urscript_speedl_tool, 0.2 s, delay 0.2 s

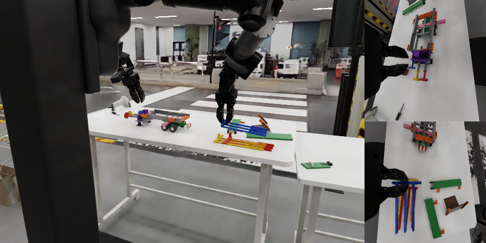R 189 309 1119, 4 93 36, 91 11 -39, 12. L -236 281 1438, 32 93 18, -88 22 41, 20. Camera 412, 0 27 96, 100 0 0

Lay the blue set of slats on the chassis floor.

speedl(in_tool([0.046, -0.229, -0.011, 0.68, 0.48, -0.32]), a=5) # right
rq_move(255) # right
speedl(in_tool([0.076, -0.059, -0.030, 0.92, 0.18, -0.71]), a=5) # left
rq_move(206) # left
